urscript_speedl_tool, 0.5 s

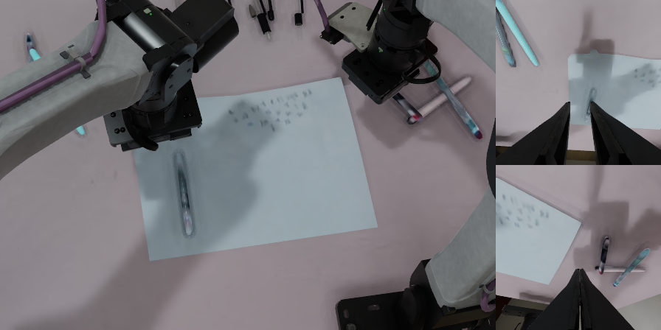R 265 785 334, 10 99 -11, 77 0 64, 0. L -23 771 260, 0 100 0, 96 0 27, 27. Camera 851, 12 95 28, 99 -12 0

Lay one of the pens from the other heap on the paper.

speedl(in_tool([-0.026, 0.062, 0.007, 0.00, 0.05, -0.04]), a=5) # right
rq_move(255) # right
speedl(in_tool([0.000, 0.000, 0.000, 0.00, 0.00, 0.00]), a=5) # left
rq_move(178) # left
